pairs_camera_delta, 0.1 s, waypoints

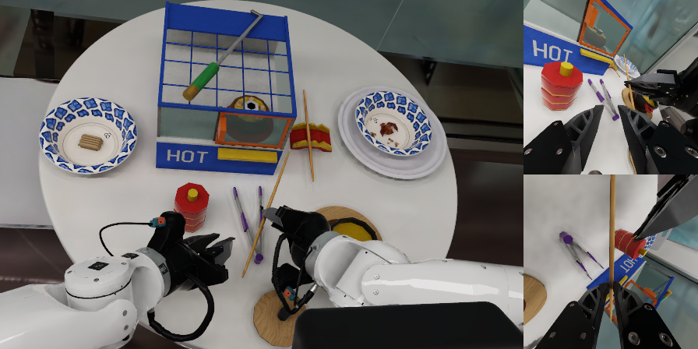R 9 65 864, -63 -29 72, -56 -48 -68, 3. L -65 105 837, 51 -29 81, 86 11 -50, 21. Camera 856, 19 -52 -83

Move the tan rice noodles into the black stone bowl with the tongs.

R: position x=+55 y=-17 z=+6 rotation rx=-3.2 ry=+3.1 rz=-7.3 grip=-3 | L: position x=+11 y=-5 z=+10 rotation rx=+1.9 ry=-9.9 rz=-2.5 grip=+1
